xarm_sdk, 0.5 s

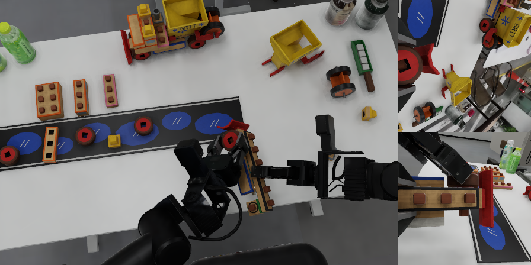R 333 -123 141, 29 81 -52, 5 -55 -83, 31. L 415 -69 153, 78 -45 -43, -17 -82 55, 52. Camera 140 51 1113, 30 -5 -95, -16 -99 0
right.set_servo_cartesian([333.5, -123.2, 140.5, -121.7, -11.6, -12.4])
right.set_gripper_position(249)
left.set_servo_cartesian([414.5, -68.8, 153.3, 128.3, -45.7, 30.3])
left.set_gripper_position(414)

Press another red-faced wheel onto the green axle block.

right.set_servo_cartesian([354.1, -120.9, 141.4, -121.3, -13.0, -14.6])
right.set_gripper_position(0)
left.set_servo_cartesian([389.8, -52.2, 168.0, 128.4, -45.8, 30.4])
left.set_gripper_position(488)
